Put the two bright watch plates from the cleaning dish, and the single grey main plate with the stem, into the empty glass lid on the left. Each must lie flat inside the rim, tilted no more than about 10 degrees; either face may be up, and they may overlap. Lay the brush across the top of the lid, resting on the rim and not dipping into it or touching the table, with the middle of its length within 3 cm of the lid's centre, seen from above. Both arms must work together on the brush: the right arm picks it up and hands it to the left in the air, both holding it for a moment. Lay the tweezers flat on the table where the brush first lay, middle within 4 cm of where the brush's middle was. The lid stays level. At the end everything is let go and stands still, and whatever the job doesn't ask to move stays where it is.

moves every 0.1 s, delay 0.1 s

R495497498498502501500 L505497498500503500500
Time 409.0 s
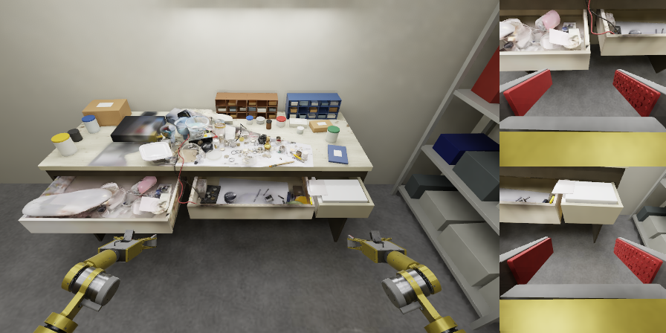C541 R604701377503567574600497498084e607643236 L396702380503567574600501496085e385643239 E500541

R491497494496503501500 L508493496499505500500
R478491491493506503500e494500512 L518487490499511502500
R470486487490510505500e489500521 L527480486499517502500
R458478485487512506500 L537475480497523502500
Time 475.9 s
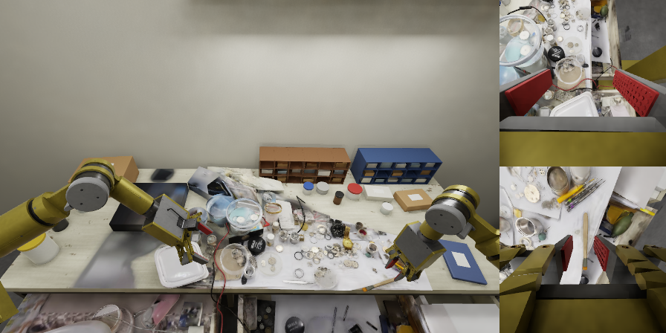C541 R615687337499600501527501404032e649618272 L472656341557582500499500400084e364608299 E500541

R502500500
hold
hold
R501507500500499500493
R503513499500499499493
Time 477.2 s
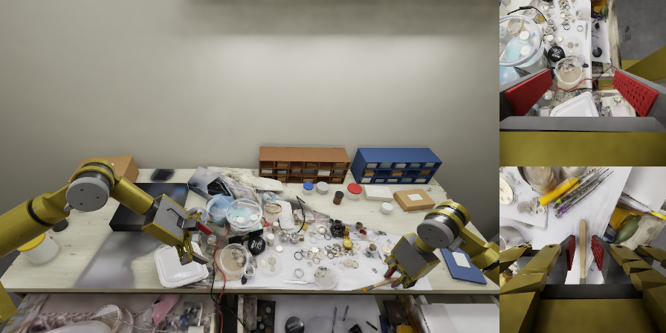C541 R618700337500600501527501404025e649621268 L472656341557582500499500400084e364608299 E500541

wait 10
R500500500
hold
hold
hold
hold
hold
R500500499
R500499499
hold
hold
hold
hold
R500500500500500500495
R500500500500500500495
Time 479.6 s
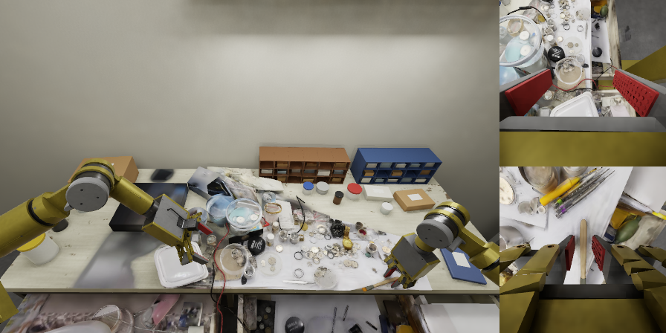C541 R617700337500600501527501404026e649621268 L472656341557582500499500400084e364608299 E500541

R500500500500500500495
R500500500500500500495
R500500500500500500495
R500501499500500500495
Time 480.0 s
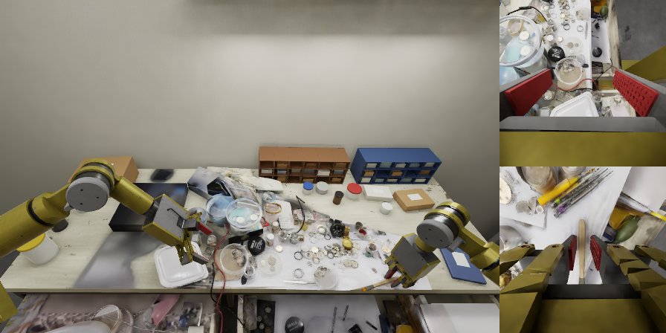C541 R618700337500600501528501404019e649621268 L472656341557582500499500400084e364608299 E500541

R500499499500500500495
R500499500500500500495
R500500500500500500495
R500500500500500500495
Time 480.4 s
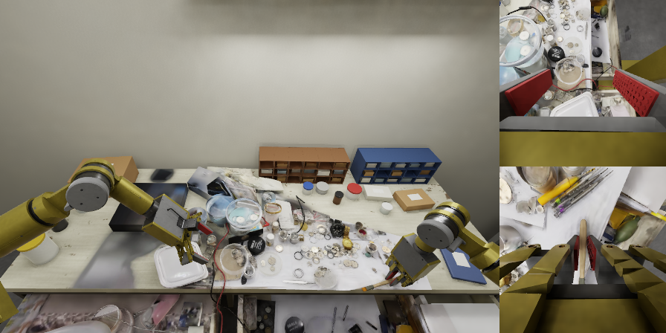C541 R617700337500600501528501404012e649621268 L472656341557582500499500400084e364608299 E500541

R500500500500500500495
R500500500500500500495
R500500500500500500495
R500500500500500500495
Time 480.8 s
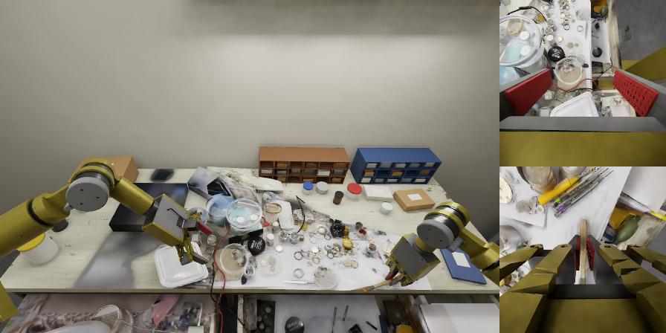C541 R617700337500600501528501404009e649621268 L472656341557582500499500400084e364608299 E500541

R500500500500500500508
hold
hold
hold
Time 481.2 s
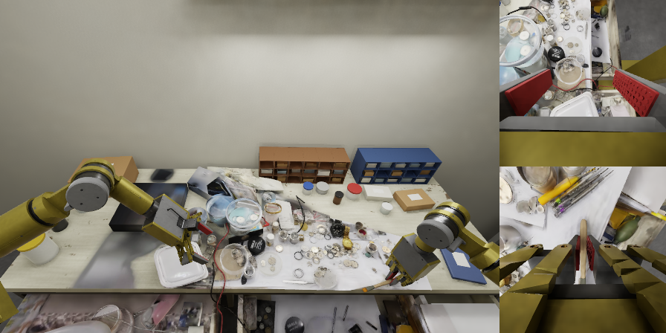C541 R617700337500600501528501404009e649621268 L472656341557582500499500400084e364608299 E500541

R500496500
R500493500
R498488501 L501500500
R497483501 L502501500
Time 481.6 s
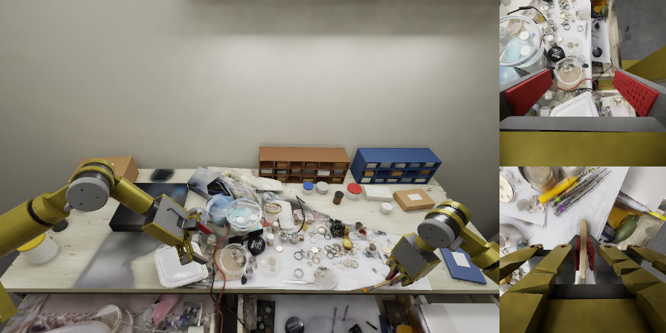C541 R617698336500600501528501404009e649621268 L472656341557582500499500400084e365608299 E500541

R487479504 L508503501500496500500
R477477507 L513505502500492500500
R463481510 L522509501500487500460
R453484512 L529512501500483500460e530530488
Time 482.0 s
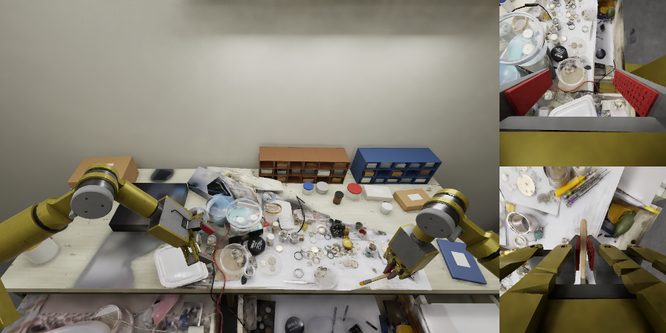C541 R610690338501600501527500404009e645620274 L476658342556582506509501400079e368611297 E500541

R445487514500498501500 L532514500500483499460e540536483
R442490516500496501500e454504528 L536514500499481499480
R442492515500492500500e453502526 L536514500499480500500
R441495514500488500500 L536514500500481500500e556531473
